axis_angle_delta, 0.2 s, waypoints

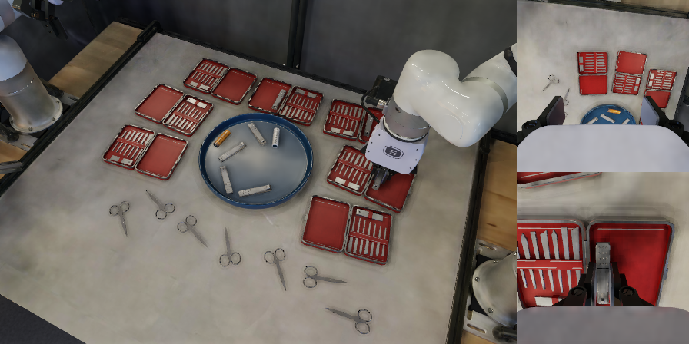R 148 -270 26, 1 1 -100, -8 -100 -1, 13. L 19 273 337, 8 9 -99, 99 7 8, 89. Camera -358 -215 703, 50 23 -83, 40 -91 -1

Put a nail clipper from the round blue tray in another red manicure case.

right position: 0.0 0.0 -0.1; rotation: -0.77 0.23 -0.59 0.9; gripper: 2.8
